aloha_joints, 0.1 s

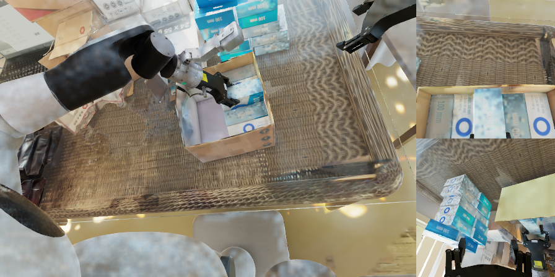R joints 134 82 -116 -85 -142 -29 -74, 470 -397 319, 47 44 -77, -83 51 -22, 69. L joints -106 7 114 -72 -86 39 -29, 464 -128 168, 8 -51 -86, -99 -15 0, 45. Camera 107 -211 718, 37 25 -89, -2 -96 -28
[-1.855, 0.118, 1.991, -1.251, -1.505, 0.681, -0.507, 0.65, 2.333, 1.428, -2.022, -1.476, -2.486, -0.515, -1.286, 1.00]

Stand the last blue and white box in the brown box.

[-1.802, 0.130, 1.978, -1.248, -1.479, 0.653, -0.493, 0.00, 2.333, 1.428, -2.022, -1.476, -2.486, -0.515, -1.286, 1.00]
